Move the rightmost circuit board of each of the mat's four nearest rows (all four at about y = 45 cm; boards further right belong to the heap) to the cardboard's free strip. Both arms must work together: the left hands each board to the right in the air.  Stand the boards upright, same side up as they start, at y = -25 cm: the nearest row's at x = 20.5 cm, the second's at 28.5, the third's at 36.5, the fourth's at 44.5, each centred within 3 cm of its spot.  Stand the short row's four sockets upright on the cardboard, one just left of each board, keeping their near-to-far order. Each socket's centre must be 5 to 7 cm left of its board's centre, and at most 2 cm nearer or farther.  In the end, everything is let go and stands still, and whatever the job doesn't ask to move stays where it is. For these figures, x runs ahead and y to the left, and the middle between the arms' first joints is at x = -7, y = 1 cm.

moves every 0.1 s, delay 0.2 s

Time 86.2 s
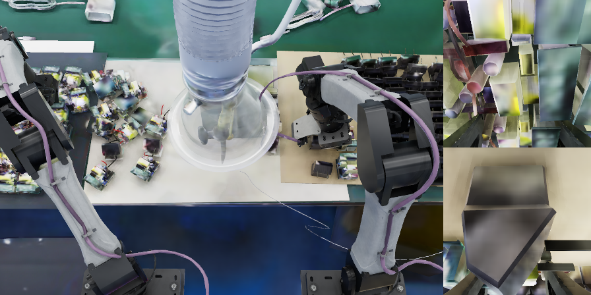C566 R567722354544590498499502600044 L392723370508600497497503600052

R501503499 L499496501
R501503499 L500497500
R501503499 L500497500
R501503499
R501503499
R501503499
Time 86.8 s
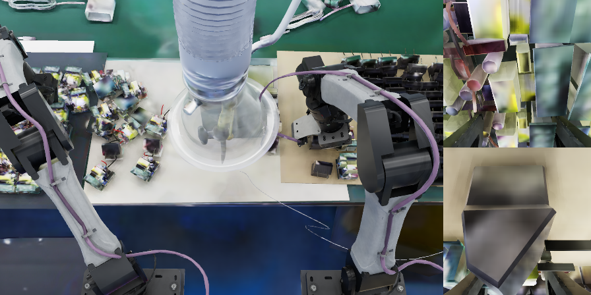C566 R567722354544590498499502600044 L392722371508600498497502600052

R501503499
R501503499
R501503499
R501503499
R501503499
R501503499
R501503499
R501503499500500501514 L500501500500500499481
R501503499500500501510 L500502499499500499481
R501503499500500501507 L501502500499500500490
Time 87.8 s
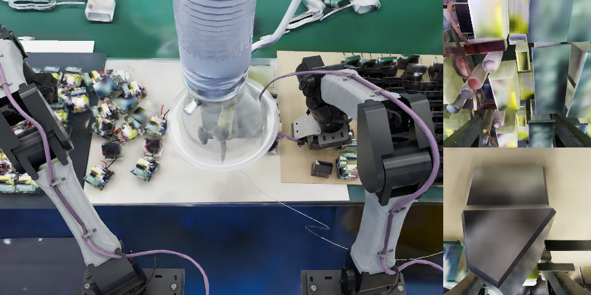C566 R567722354544590498499502600045 L392721371507600498497502600048

L500501499499500500491
R498499501 L500501500500500500491
L500501499500500499491
hold
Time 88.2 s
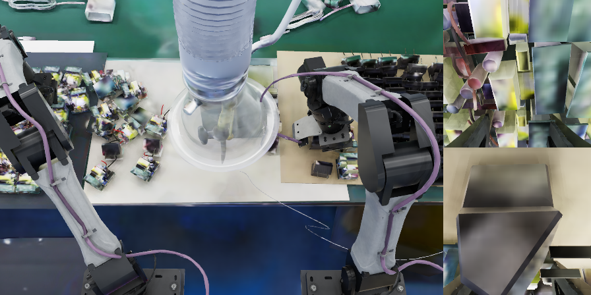C566 R568723354543590498500502600054 L392721371507600498497502600042

R501492500 L501495498
R502484500 L502489497
R505469500 L504477494
R508454501 L506465492
R508447496502499500500 L513457484501501502490
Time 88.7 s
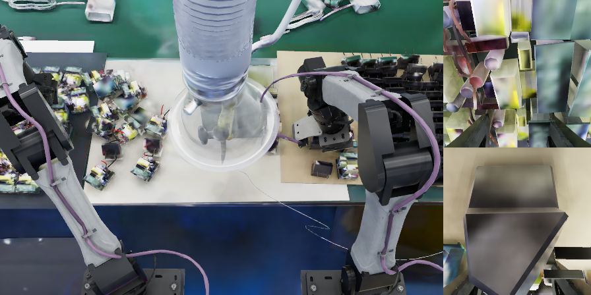C566 R568722354543590497499503600054 L392721370508600498497503600042

R507446489502498500500 L519452478502502503490
R503460468500494500500 L530454465502504504490
R500472453499492501500 L538460458502506505490
R496484435499488502500 L545474453502509505490
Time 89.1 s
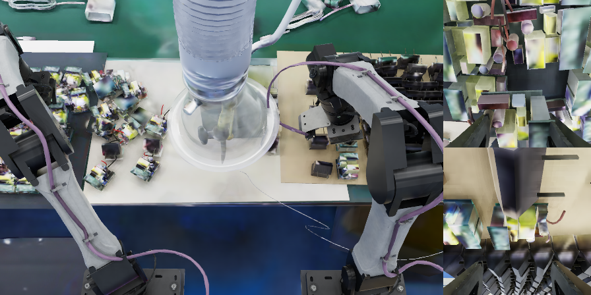C566 R570710353543590500498501600054 L396711364509600497497504600042

R492488428499485503500 L545484454503511505490
R483493429500480505515 L544493452504512505490
R479496434501477506515 L544498451504513505490
R476501441500475507508 L545501449504514505490
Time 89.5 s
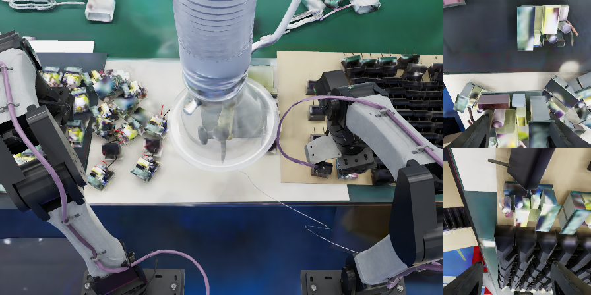C566 R570706332541591502487503599057 L413702346508600495506505600042

R475504446498475506500 L546501450505515505490
R471504452497475504500 L546501450505515505490
R468504455498476501500 L546502450504514504490
R463503456499476498500 L545503452503515503490
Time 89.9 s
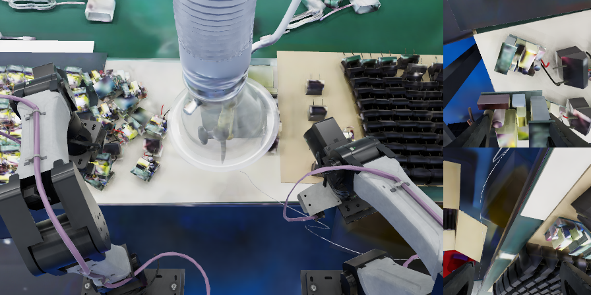C566 R561706311532594515456500590068 L433701324505600496523503597042

R461502457502477496500 L546505452501515503490
R457500459505477494500 L548508452499517503490
R455499461509479492500 L549510453499518503490
R449497465513478492500 L548511457498520502490
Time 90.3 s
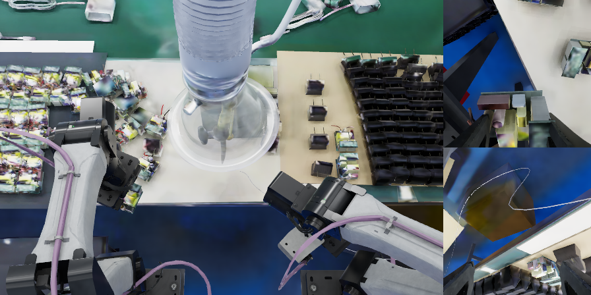C566 R548707299526593524428502570068 L449701311502600500543499590042

R439492470517477495500 L548512461499520502490
R432490473520475499500 L550514467499523503490
R429489474521473501500 L553515471500525503490
R433490477520472502500 L556517479501528502490
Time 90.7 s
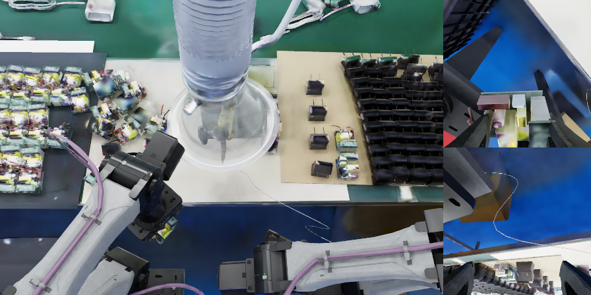C566 R528709283525586544407508537068 L469704295501600498574501567042

R435490479519472502500 L558519485502530500490
R449490486516478503500 L562518491503534498490
R460490491513482503500 L568515495504538495490
R477490498509489503500 L561509499504533493490
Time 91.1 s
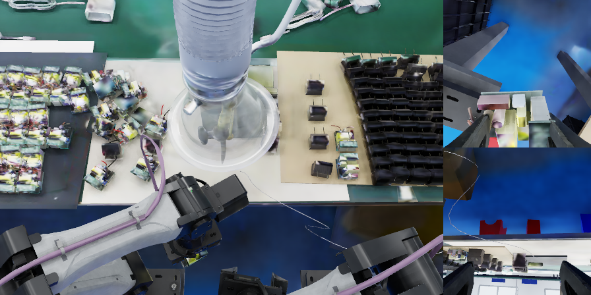C566 R508709273510577563401505510068 L484710286493600494594509534042

R486490501506493502500 L550508501504527493490
R491491502505496502500 L530504504504516494490
R493492501504497502500 L518502504503509496490
R494493501503497502500 L511500505503505497490
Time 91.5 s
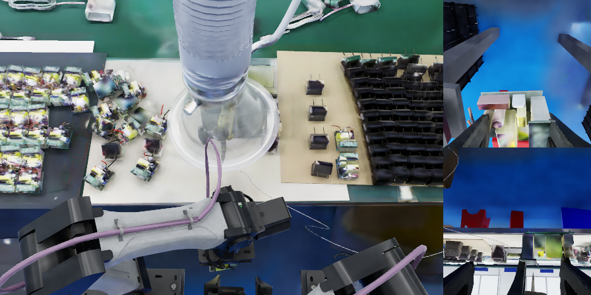C566 R504708272504574567400503503068 L498713284495600496600505507042

R494493501503497502500 L509500505503503498490
R495494500503498501500 L508500505503502498490
R497496500 L508500504503502498490
R499498501 L507500504
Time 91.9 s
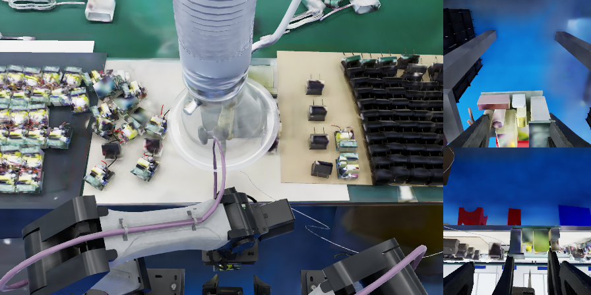C566 R503707273502573568400502501068 L500713285497600497600503503042

R503499502 L504500502
R503500502 L502500502
R503500501
R502501501
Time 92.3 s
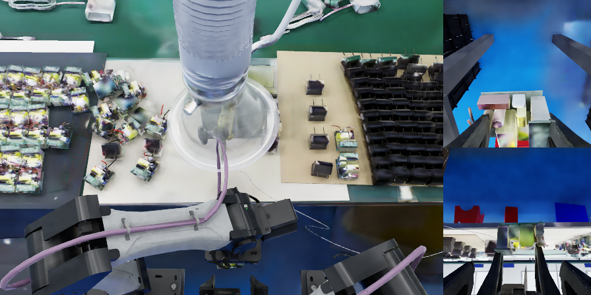C566 R502706272500572569400501500068 L501713285498600500600502501042

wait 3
R500506506
R499512512
R499519517
R497523521
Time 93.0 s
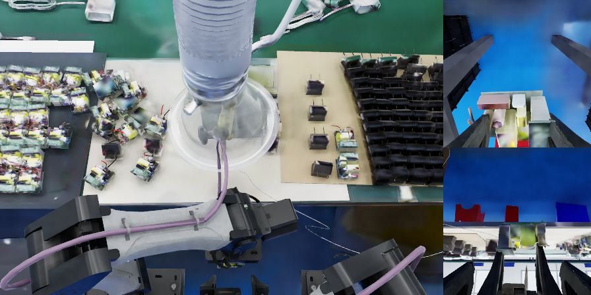C566 R502707273501572570400502500068 L502713286498600500600502501042

R495520516
R493516511499498503500
R492510505499497503500
R493506503499498503500
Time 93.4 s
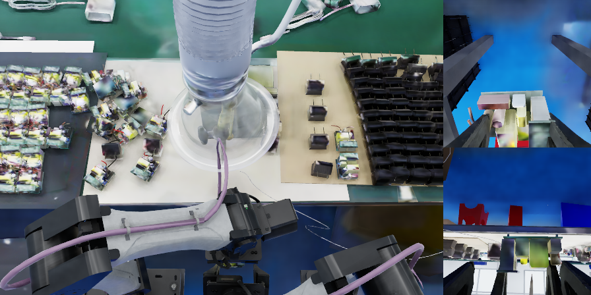C566 R504713279504572570400504501068 L502713286498600500600502501042

R495504502
R496503501
R497502501
R498502501
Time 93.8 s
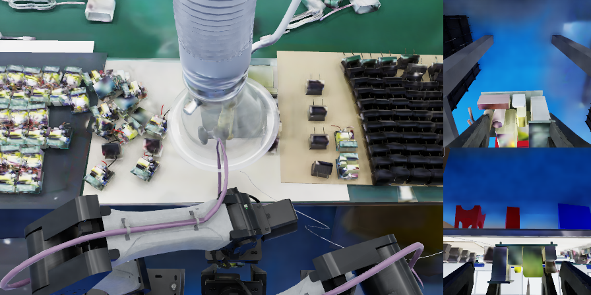C566 R502714280502572569400503500068 L502713286498600500600502501042

R499502502
hold
hold
R498499499
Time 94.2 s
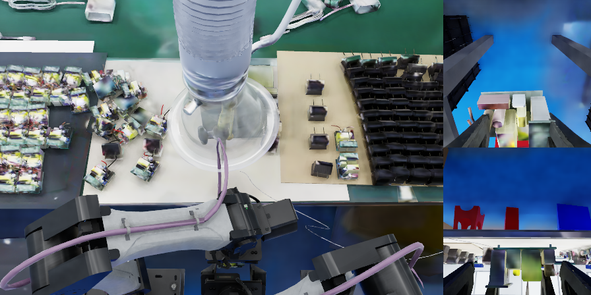C566 R502714280501572569400502500068 L502713286498600500600502501042

R499498499
hold
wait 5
R500499500500500500464
R500499500500500500464
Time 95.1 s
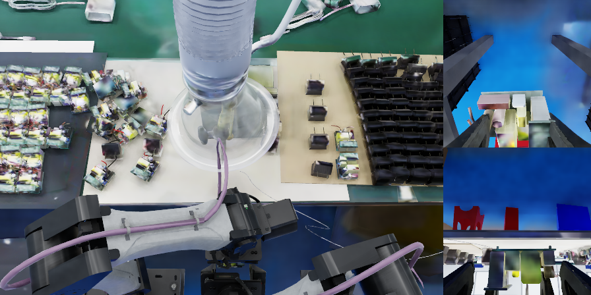C566 R502715280501572569400502500068 L502713286498600500600502501042

R500499500500500500480
R501499500499500499488 L498501499
R501499500499500499488 L498501499
R501499500499500499488 L498501499
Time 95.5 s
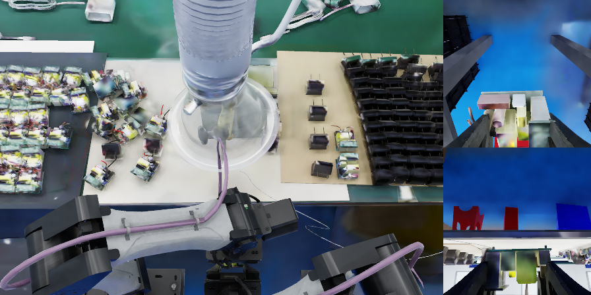C566 R502714280501572569400501500045 L502713286499600500600501501042

L498501499
L498501499
L498501500
L498501500
L498501500
L498501500
L498501500
L498501500
